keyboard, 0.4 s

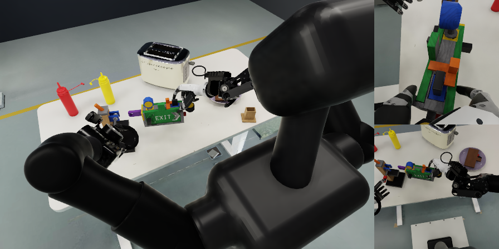R -44 634 645, -69 68 -25, -33 1 94, 53, tips -21 107 187, -20 177 202, -34 117 152, -55 123 145, -76 129 139. L -261 644 525, 3 10 99, -49 87 -7, 17, tips 21 135 171, 23 189 182, 30 145 130, 52 150 125, 74 154 119. Camera 811, 0 75 66, 100 0 0

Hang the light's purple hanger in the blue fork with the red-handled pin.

R> a14 r6 s12 k1 q2 j2 x47 L> x17
